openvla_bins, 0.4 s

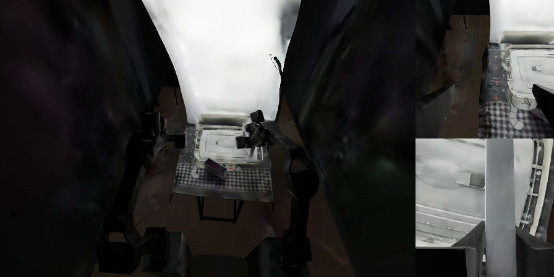R 230 36 939, -5 32 95, 99 -10 8, 16. L -171 -8 725, 4 -17 98, 100 2 -4, 86. Camera 833, -1 -66 -75

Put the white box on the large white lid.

128 131 133 128 128 128 0 128 128 128 128 128 128 255
